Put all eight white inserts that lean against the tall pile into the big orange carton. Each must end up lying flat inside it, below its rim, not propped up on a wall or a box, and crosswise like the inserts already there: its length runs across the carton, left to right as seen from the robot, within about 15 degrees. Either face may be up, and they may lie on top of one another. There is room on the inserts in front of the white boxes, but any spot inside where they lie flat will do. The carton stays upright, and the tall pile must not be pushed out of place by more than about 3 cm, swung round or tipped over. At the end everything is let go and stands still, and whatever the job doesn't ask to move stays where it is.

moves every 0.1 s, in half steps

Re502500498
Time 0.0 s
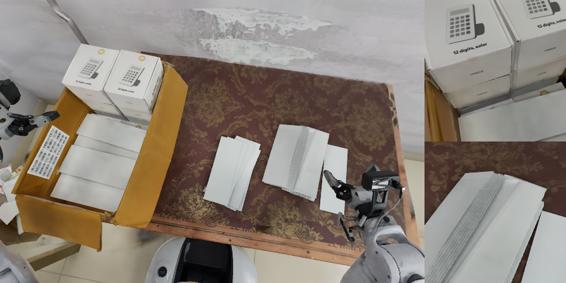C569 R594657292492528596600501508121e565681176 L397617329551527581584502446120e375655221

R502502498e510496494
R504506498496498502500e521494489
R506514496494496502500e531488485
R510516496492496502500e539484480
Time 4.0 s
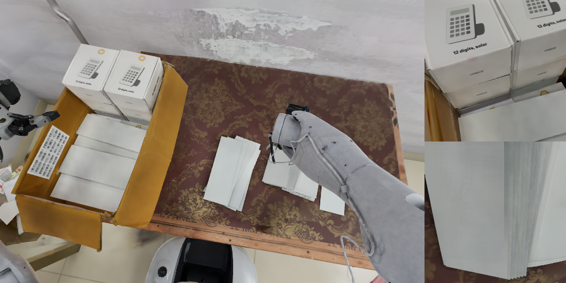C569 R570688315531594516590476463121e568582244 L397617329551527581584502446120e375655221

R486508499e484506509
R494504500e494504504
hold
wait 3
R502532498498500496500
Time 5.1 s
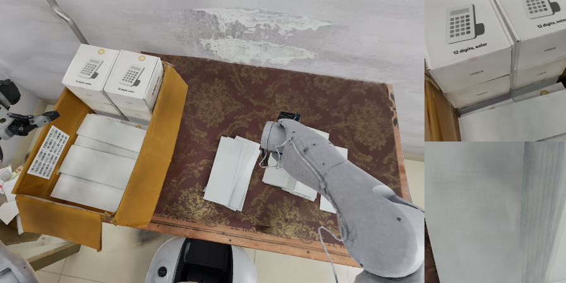C569 R569700314536592514589471464121e564590248 L397617329551527581584502446120e375655221

R504532498e473514511
R504532496498498494500
R504528496
R502524496
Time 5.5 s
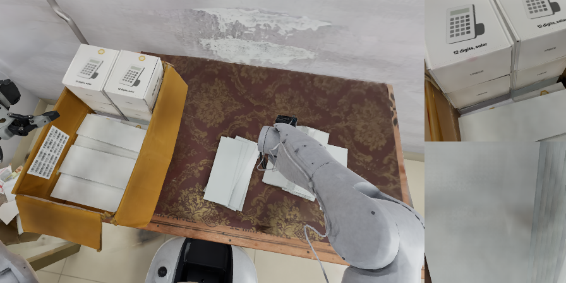C569 R570705313538592514589469466121e560593250 L397617329551527581584502446120e375655221

R504518496498500498500
R504516498e482508505
R502516498e478508507
R504514500498500496500
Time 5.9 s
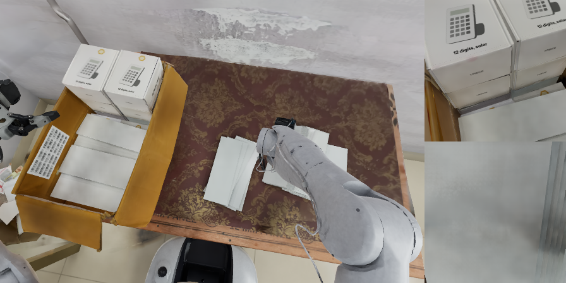C569 R570709313539591513588468466121e558595251 L397617329551527581584502446120e375655221

R504512498
R500508498
hold
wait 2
R512502495
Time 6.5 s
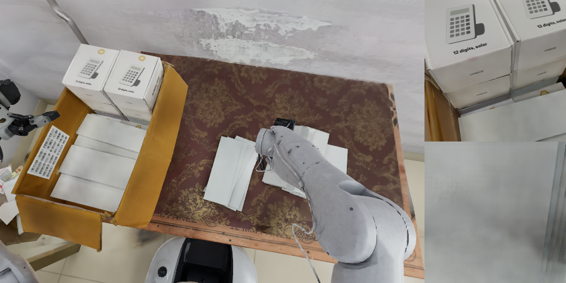C569 R570710313539591512588467466121e557596251 L397617329551527581584502446120e375655221

R524502491
R533500485
R539498482
R500500500
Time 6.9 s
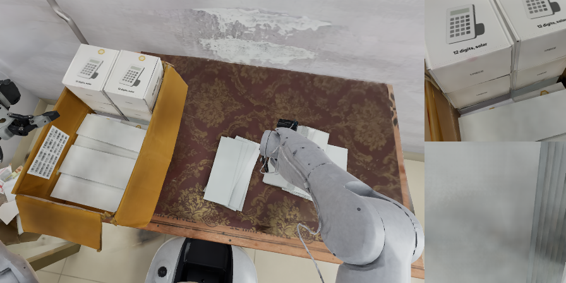C569 R574710312539591513588467466121e559595251 L397617329551527581584502446120e375655221

R500500500500500500500
R488502503
R502502496
hold
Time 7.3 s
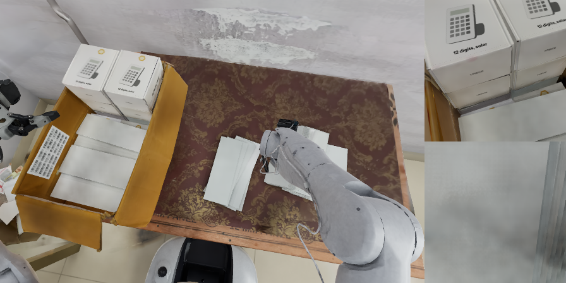C569 R573710312539591514588467467121e559595251 L397617329551527581584502446120e375655221

hold
R514496491
R527492483498502500500
R535492482
R537492488
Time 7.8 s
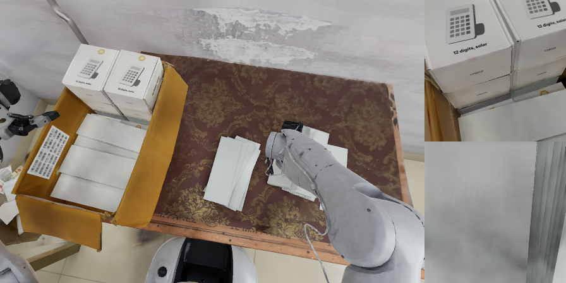C569 R577709310539591512588467466121e561593250 L397617329551527581584502446120e375655221

R524492491500500498486
R514492493500500498486
R504492494500500500476
R504490496500502500483
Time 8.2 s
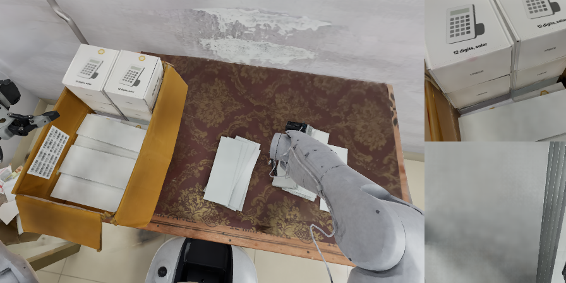C569 R579708309539591513588467467103e563592249 L397617329551527581584502446120e375655221

R502492498500502500474
R500492498500500500483
R498490498500500500477e488490499
R494490500500500500484e484490499
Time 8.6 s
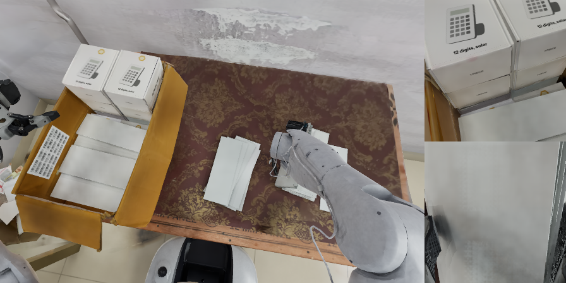C569 R579706309539591513588467466073e562590249 L397617329551527581584502446120e375655221

R494490502500500500477
R492492500500500502483
R490490502502500508476
R488492499503500512481
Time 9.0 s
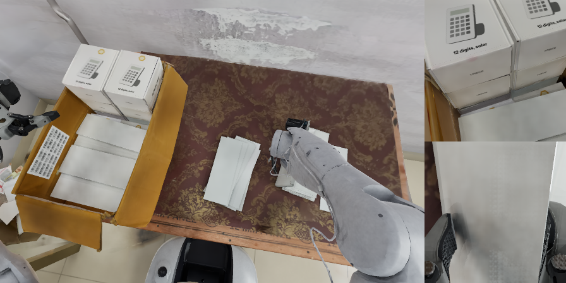C569 R577704310537592514589469466053e562588248 L397617329551527581584502446120e375655221

R488488503507500522481
R488486505511500529487
R488486505513502531488
R484486507513502533493
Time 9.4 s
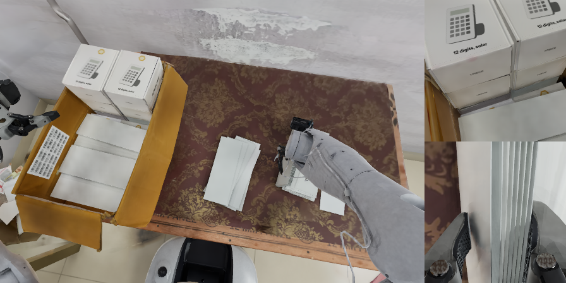C569 R575702311520596520593488465032e570585244 L397617329551527581584502446120e375655221

R488490505509502522494
R496494502505500512500
R494496502502498506472
R498496502502500502474
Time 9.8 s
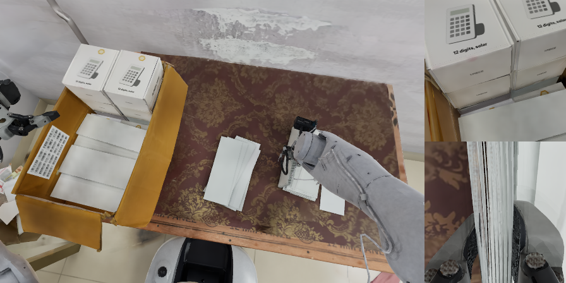C569 R573701311509597524593501464017e576584241 L397617329551527581584502446120e375655221

R498496502502500500484
R500496500500500500485
R500496502500500500485
R500498504
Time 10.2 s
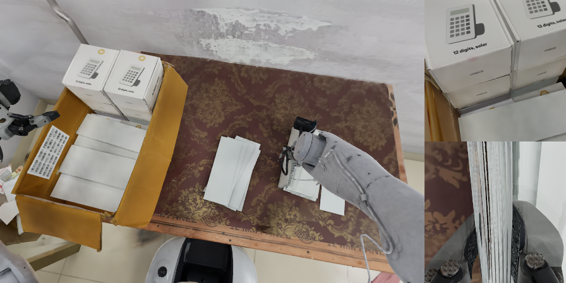C569 R573701311509597524593501464016e576583240 L397617329551527581584502446120e375655221

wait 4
R482456499502498510490
R464414498503496520490
R450398502507494530490
R442408499506492536490
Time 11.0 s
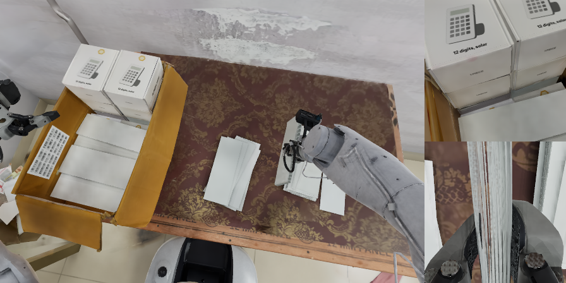C569 R565686311492596526593516468016e580576234 L397617329551527581584502446120e375655221

R442424495506492536490
R442428497506492536490
R442434495504492538490
R444438496506492538490
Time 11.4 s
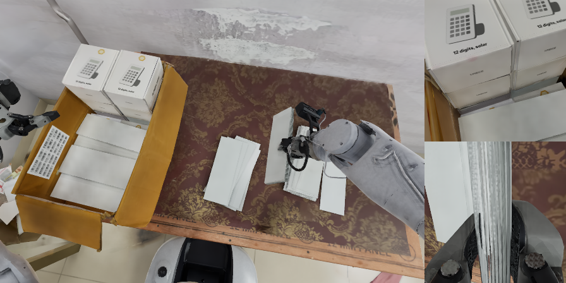C569 R554673310469591528588539474016e586573228 L397617329551527581584502446120e375655221

R446442496506494536490
R446442494504492536490
R444444496506492538490
R448446498506492538490
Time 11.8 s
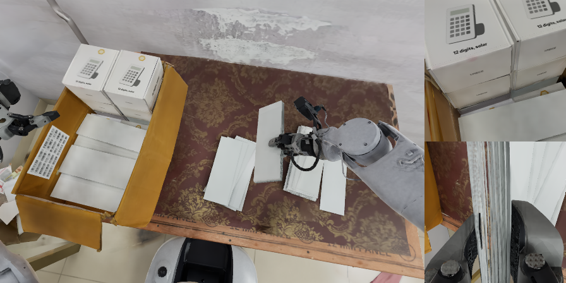C569 R542660309442575530574565482016e593575223 L397617329551527581584502446120e375655221

R448450494504492538490
R448450494504492536490
R448450496504492536490
R446452496504492538490
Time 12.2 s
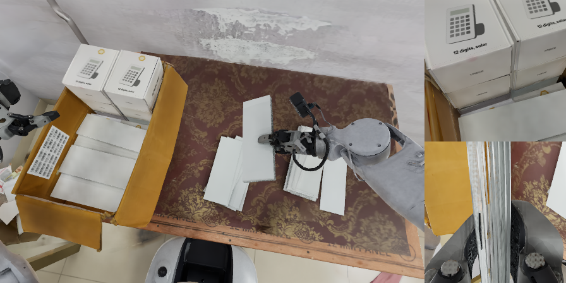C569 R531648308422556528555583488016e597580222 L397617329551527581584502446120e375655221

R448454494504492538490
R448454494504492536490
R448452494504492536490
R446452494504492538490
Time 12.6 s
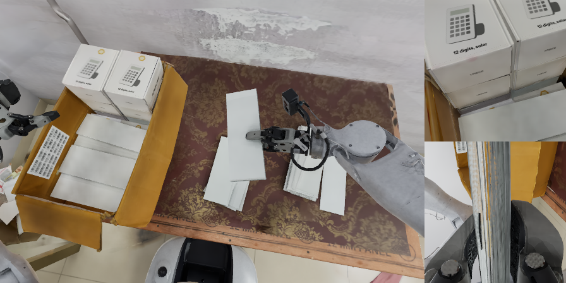C569 R520638307409532525532595494016e599586223 L397617329551527581584502446120e375655221

R446452494504492538490
R444452494504492536490
R442452493504492536490
R438452493504490536490
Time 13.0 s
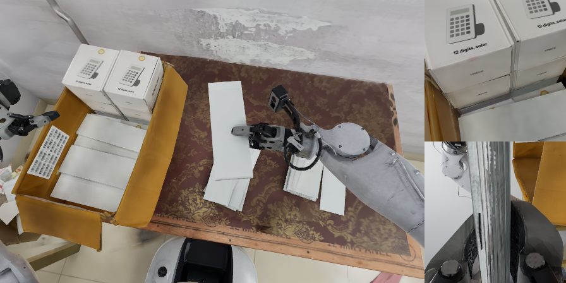C569 R508626306402505521505600500016e599591227 L397617329551527581584502446120e375655221

R462474494503494522490
R488496497500498506490
hold
hold
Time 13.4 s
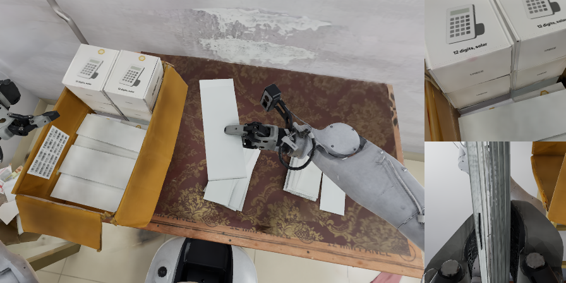C569 R505624306402500519500600500016e597593229 L397617329551527581584502446120e375654220

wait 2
L498500502e498498500
L496496506500496500500e492492498
L489492512500492502500e482484493
L485490517502490506500e474474489
L481486525504488508500e468464489
